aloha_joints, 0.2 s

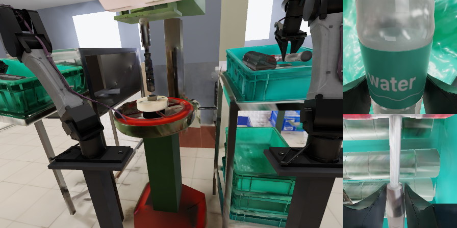R joints -10 110 123 -86 -1 -3, 364 -373 229, 28 -3 -96, -11 -99 0, 25. L joints 70 124 136 -70 -15 -37, 151 786 219, -6 57 -82, 94 31 15, 60. Camera -404 -5 277, 93 15 -34, 13 -99 -7
[1.214, 2.163, 2.378, -1.230, -0.258, -0.645, 0.69, -0.173, 1.917, 2.138, -1.510, -0.017, -0.056, 0.29]

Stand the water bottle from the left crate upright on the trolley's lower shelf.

[1.173, 1.988, 2.295, -1.126, -0.396, -0.647, 0.51, -0.158, 1.870, 2.259, -1.562, -0.021, -0.039, 0.05]
